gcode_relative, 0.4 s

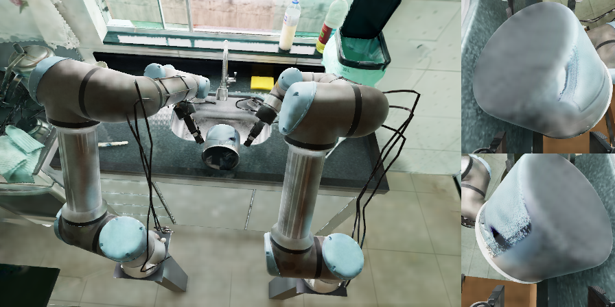R 415 -29 83, -75 49 -46, 53 1 -85, 85. L 411 148 88, -73 -51 -46, -52 -2 85, 85. Camera -167 6 968, 52 2 -85, 7 -100 2

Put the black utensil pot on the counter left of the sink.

T1 G91 G1 X13.7 Y-58.0 Z18.6 A0.7 B-16.5 C15.0 S85.4
T2 G91 G1 X-33.8 Y-8.2 Z39.2 A5.0 B-12.9 C15.9 S85.2
